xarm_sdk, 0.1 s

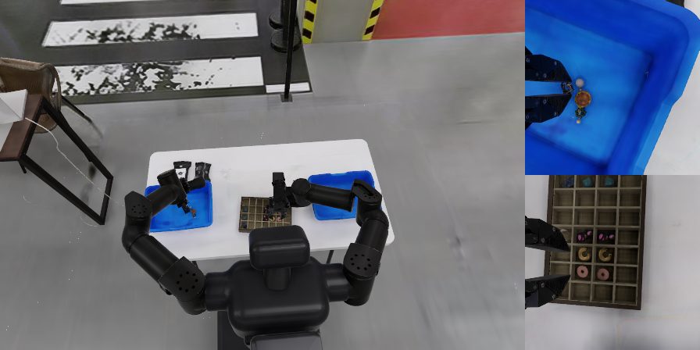R 391 -56 82, 0 0 -100, -6 -100 0, 32. L 479 373 30, 0 0 -100, -91 -42 0, 16. Camera -160 44 1437, 50 -3 -87, -7 -100 0
right.set_servo_cartesian([390.6, -56.5, 82.4, 180.0, 0.0, -3.7])
right.set_gripper_position(261)
left.set_servo_cartesian([479.3, 373.5, 29.6, -180.0, 0.0, -65.2])
left.set_gripper_position(132)

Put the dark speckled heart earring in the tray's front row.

right.set_servo_cartesian([410.2, -121.0, 100.8, 180.0, -0.1, 0.3])
right.set_gripper_position(268)
left.set_servo_cartesian([480.3, 368.3, 57.5, -179.8, -0.1, -65.4])
left.set_gripper_position(85)
